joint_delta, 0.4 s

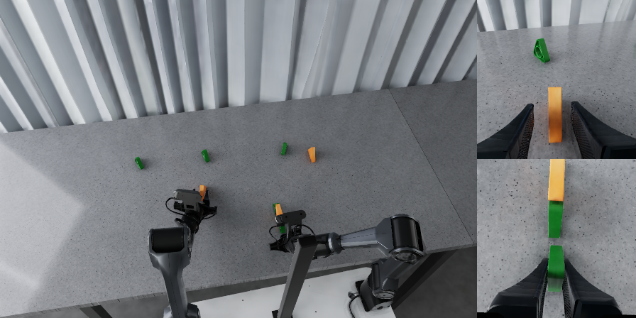R joints 71 90 -49 -37 52 93, 193 -65 32, 52 -2 -85, -1 -100 2, 13. L joints -8 110 -32 16 -55 -8, 420 184 34, 90 -33 -29, -35 -94 1, 39. Camera -319 202 1206, 59 -12 -80, -21 -98 0

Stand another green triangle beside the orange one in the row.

R501503508493484516496 L495535479497474508501
